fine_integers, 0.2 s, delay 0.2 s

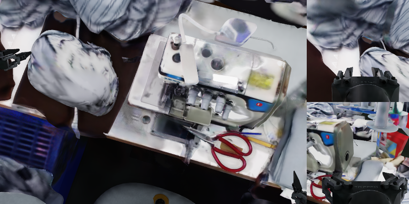R 309 -327 187, 80 25 -55, 29 -96 0, 102. L 424 554 41, 70 -30 -65, -5 -93 37, 50. Camera 120 33 1145, 24 8 -97, 30 -95 0
30878,-32745,18713,-26156,-3917,-14156,10180,42408,55409,4053,25612,1391,10547,5007

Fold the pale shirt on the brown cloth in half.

30878,-32744,18713,-26156,-3917,-14156,10180,43044,54982,3309,25625,1396,10421,4980
